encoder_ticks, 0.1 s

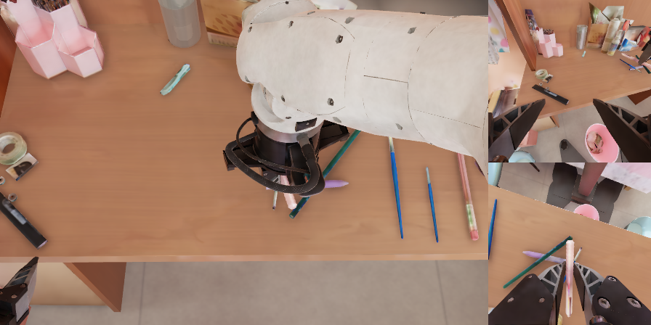R joints 21 -93 -60 -67 -3 -48 23, 483 -21 47, -1 1 -100, -28 96 1, 11. L joints 115 -81 -125 -134 9 50 -54, 352 307 99, 78 -21 -59, -26 -97 -1, 80. Camera 153 1 703, 47 4 -88, 1 -100 -4
2292,989,1364,1291,2009,1504,2308,11,3353,1126,625,527,2155,2621,1429,80

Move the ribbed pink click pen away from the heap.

2274,935,1365,1337,2097,1516,2369,6,3353,1126,625,527,2155,2621,1429,80
